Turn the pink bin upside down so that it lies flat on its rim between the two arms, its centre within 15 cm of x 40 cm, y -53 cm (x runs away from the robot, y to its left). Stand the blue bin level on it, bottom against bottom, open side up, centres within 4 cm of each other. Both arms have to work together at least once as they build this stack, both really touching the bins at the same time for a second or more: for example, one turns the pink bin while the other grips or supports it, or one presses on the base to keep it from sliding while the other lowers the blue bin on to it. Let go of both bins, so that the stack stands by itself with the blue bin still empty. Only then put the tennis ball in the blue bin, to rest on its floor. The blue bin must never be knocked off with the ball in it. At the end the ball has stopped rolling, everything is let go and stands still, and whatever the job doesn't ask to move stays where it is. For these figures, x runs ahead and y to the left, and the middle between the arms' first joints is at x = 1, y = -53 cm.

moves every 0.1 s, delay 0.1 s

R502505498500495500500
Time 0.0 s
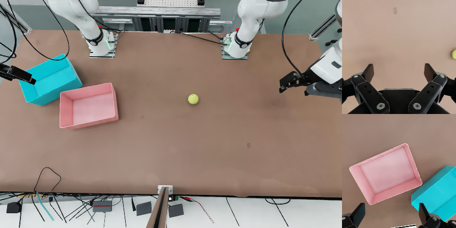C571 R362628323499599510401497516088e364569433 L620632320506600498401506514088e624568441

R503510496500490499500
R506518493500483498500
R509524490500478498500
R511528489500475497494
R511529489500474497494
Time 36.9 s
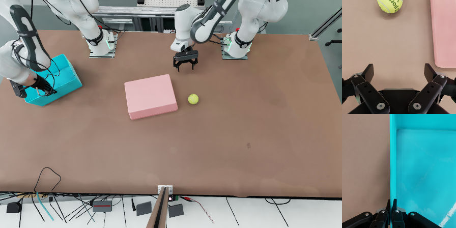C571 R315715356494599509444489582005e358570431 L526708394513595471402508482088e604570446

R502438502 L520498455516498507500
R503445504 L512499468512499506500
R511448502 L509499468512499507500
R519452500 L507500467514499508500
R525452497500503502495 L508501461516499508500
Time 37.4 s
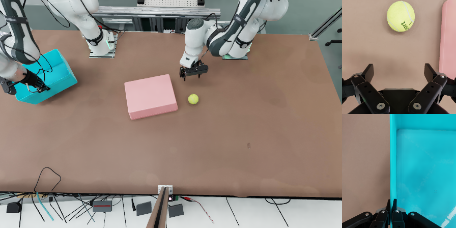C571 R317700354495599509443490581005e356567440 L534707379508599487402505478088e608570442

R521461498500503503495 L507503466514499507500
R526467495500503503495 L502505477510500505500
R530473494501503503495 L496506491507501504500
R536476491501503503495 L493505500505501503500
R529479493501503503495 L494503502504502502500
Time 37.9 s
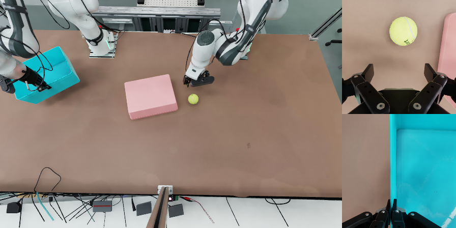C571 R327692351495600509444490582005e356566446 L538707370503600498403502476088e609571436

R531480492501503503495 L494501501503502502500
R533481492501503502495 L494501501503502502500
R538481490501504502495 L495501500503501502500
R530482492501504501495 L498502499
R533483490501504501495 L500502498
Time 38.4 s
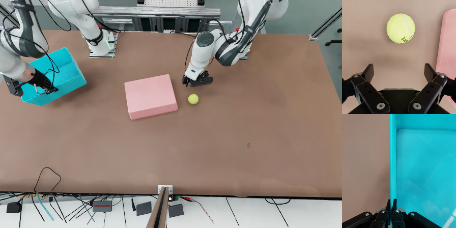C571 R341689346494599509445489583005e358566445 L536707370501600500403501478088e609571436

R534483489501504501495 L501501498
R539484486501505501495
R531486489501504501495
R532487488502504502495
R533489487502505502495
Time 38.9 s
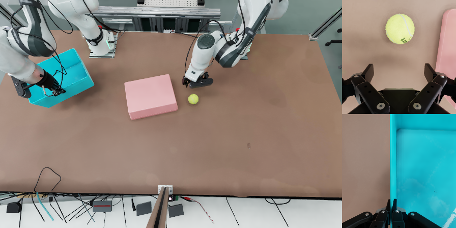C571 R355686342495600508446491584005e360566444 L536707370500600501403501478088e609572434

R539488484502505502495
R531490486502505502495
R532490486502505502495
R534489486502505502495
R539488485502505502495
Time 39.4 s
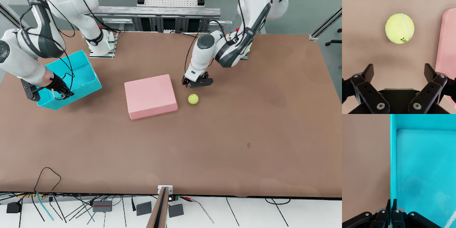C571 R368684338495600508448491585005e364566441 L536707370500600501402501478088e609572434

R531488488502505502495
R533488488502505502495
R534489488502505502495
R539488487502506502495
R531489490502505502495
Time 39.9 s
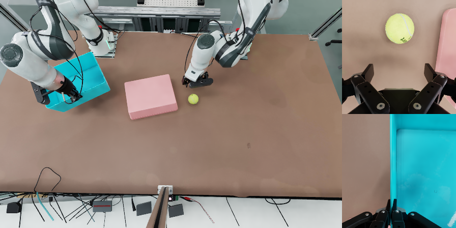C571 R382682334496600508450490586005e367567437 L536707370500600501402501478088e609572434

R534489490502505502495
R536489490502506502495
R541488489501506502495
R532488492501505502495
R534488492501505502495
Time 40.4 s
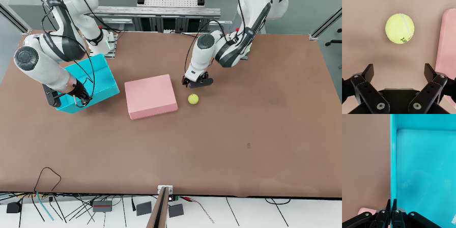C571 R397681330496600509452490587005e372569433 L536707370500600501403501478088e609572434

R535488493502506502495
R540487492502507502495
R532489493502506503495
R535489493501506503495
R537489494501506502495
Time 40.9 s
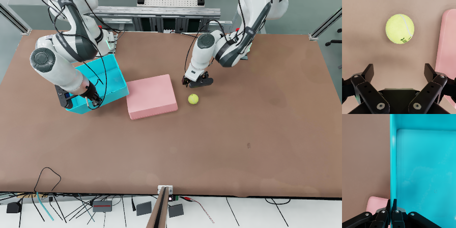C571 R411680328496600509455490589005e376571429 L536707370501600501403501478088e609572435

R542488494501507502495
R533489496502506502495
R534489496502506502495
R536489496502507502495
R542488496501507502495
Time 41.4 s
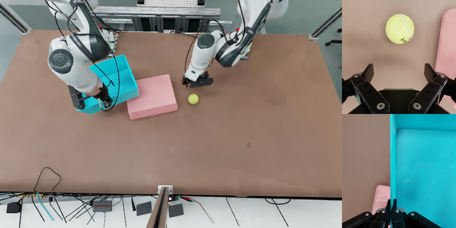C571 R426679328497599510458490590005e381573425 L536707370501600501403501478088e609572435

R534488497501506503495
R536489498501506503495
R537489499501507503495
R542488498501508502495
R533489499501507502495
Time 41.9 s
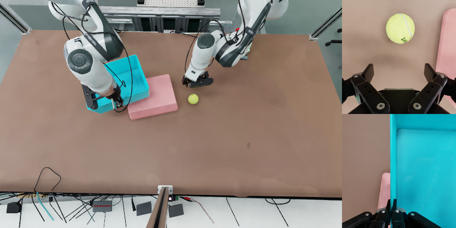C571 R440678328497599510462490592005e386576422 L537707370501600501403501478088e609572435

R535489498501507502495
R537489498501507502495
R542488499501507502495
R534488499501506502495
R536490499501507503495
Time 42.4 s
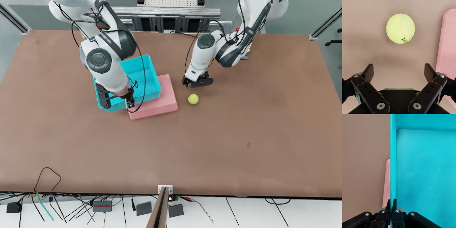C571 R455677328498599510466490593005e392580419 L537707370501600501403501478088e609572435

R536491498501507503495
R537491498501507503495
R534491498500507502495
R527496498500506502495
R519500498500505502495
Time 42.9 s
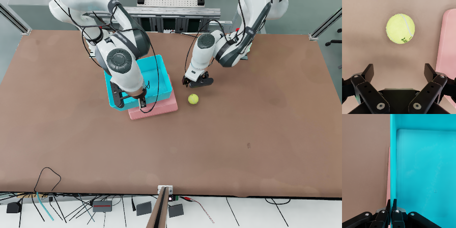C571 R469677329498599511470489595005e398586415 L537707370501600501403501478088e609572435

R513501499501505502495
R510501499501505502495
R509499499500505502495
R509497500500505502495
R509496500500504502495
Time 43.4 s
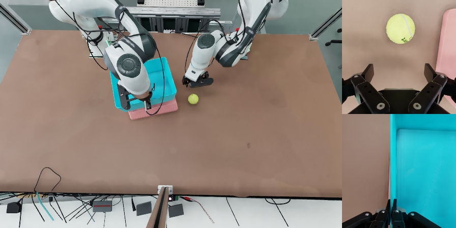C571 R473681328497599511471488595005e401589413 L537707370501600501403501478088e609572435

R509496500500504502495
R509496500500504502495
R506494500500504502495
R504492500500504502495
R502491500500504501495
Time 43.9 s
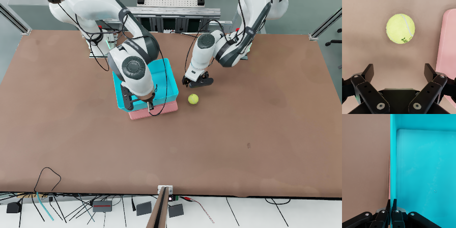C571 R476683328497599512472488595005e403591412 L537707370501600501403501478088e609572435

R502490500500504501495
R501489500500504501495
R501489500499504502495
R500491501500503502495
R499494501
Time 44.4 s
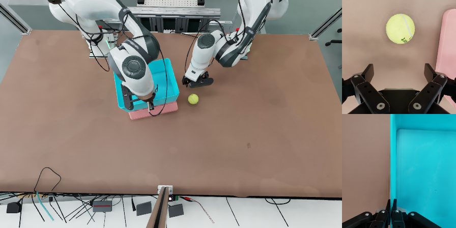C571 R476682328498599511474488596005e403591412 L537707370501600501403501478088e609572435

R498497501
R498500499
R497501499
R498501499
R498501499
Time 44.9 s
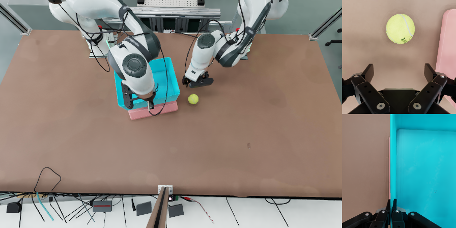C571 R477681329497599512475488596005e403591412 L537707370501600501403501478088e609572435

hold
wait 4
L502506489
L504512478
L506518466
L506525457
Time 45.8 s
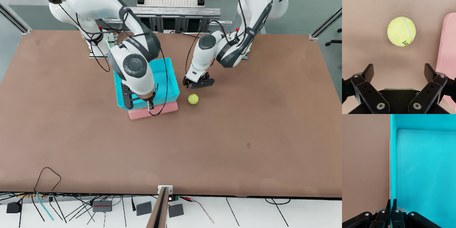C571 R476681329496599512475488596005e403591412 L538707368500600500403500476088e609572433

L503528454
R500508500 L497539465501503500500
R501516500 L494549477501504500500
R501521500 L492553487501504500500
R501525500 L491553492501503500500
